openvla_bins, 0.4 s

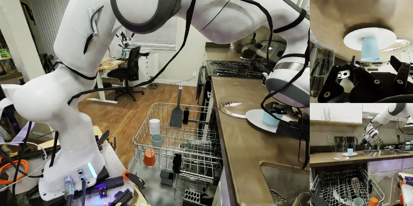R 500 45 579, 35 23 91, -89 -21 40, 88. Camera 410, 0 -89 -46

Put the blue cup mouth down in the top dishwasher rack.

128 127 128 128 128 129 254
